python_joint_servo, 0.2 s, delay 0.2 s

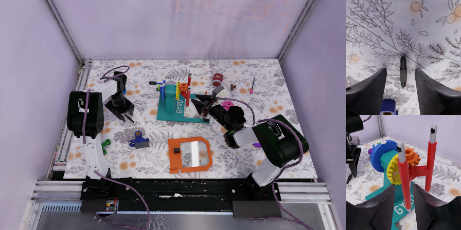R joints 26 95 25 77 -18 3, 351 -68 191, 70 70 15, 70 -71 -1, 28. L joints -10 117 80 -51 -5 -53, 362 266 17, 8 9 -99, 74 -67 0, 40. Camera -194 15 965, 51 2 -86, 1 -100 -1
right.servo_j([0.446, 1.653, 0.434, 1.343, -0.309, 0.050])
right.gripper.move(0.028)
left.servo_j([-0.179, 2.051, 1.397, -0.897, -0.095, -0.928])
left.gripper.move(0.040)

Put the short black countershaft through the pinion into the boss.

right.gripper.move(0.027)
left.servo_j([-0.182, 2.051, 1.397, -0.890, -0.096, -0.930])
